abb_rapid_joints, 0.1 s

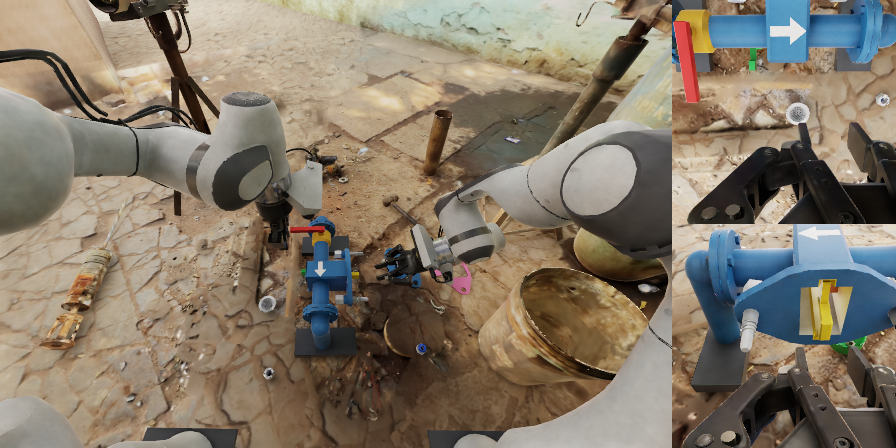R joints -14 35 11 -128 69 121 23, 464 -142 205, -5 87 -50, 100 4 -2, 37. L joints -34 -8 11 -137 3 129 -119, 434 121 412, 0 0 -100, -100 -3 0, 35. Camera 60 -12 919, 64 1 -76, 1 -100 -1
T_ROB_R: MoveAbsJ [-14.2,34.5,11.1,-128.2,68.6,121.3,22.8], vmax, fine, tool0;
T_ROB_R: g_MoveTo 36.8;
T_ROB_L: MoveAbsJ [-33.9,-8.5,10.6,-137.2,3.1,129.3,-118.8], vmax, fine, tool0;
T_ROB_L: g_MoveTo 35.3;

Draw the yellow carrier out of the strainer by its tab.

T_ROB_R: MoveAbsJ [-14.0,38.0,11.7,-125.9,70.4,122.8,20.5], vmax, fine, tool0;
T_ROB_R: g_MoveTo 36.6;
T_ROB_L: g_MoveTo 35.7;
